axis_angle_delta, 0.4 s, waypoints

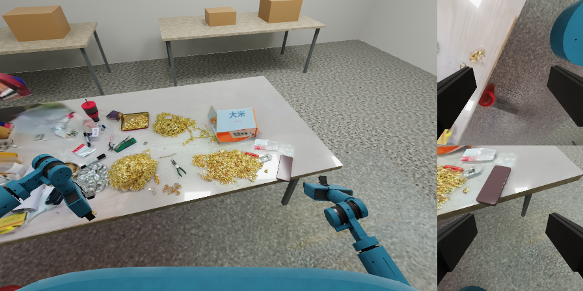R 582 -421 146, 73 -2 -68, -5 -100 -3, 72. L 467 527 132, 0 0 -100, -73 -69 0, 72. Base. Camera 60 1 914, 71 0 -71, 0 -100 1

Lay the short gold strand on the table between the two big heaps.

right position: 0.0 0.0 -0.1; rotation: -0.14 0.98 -0.10 0.1
left position: 0.1 0.1 0.1; rotation: -0.72 -0.32 0.62 0.2
base: 2.0 0.5 -1.9
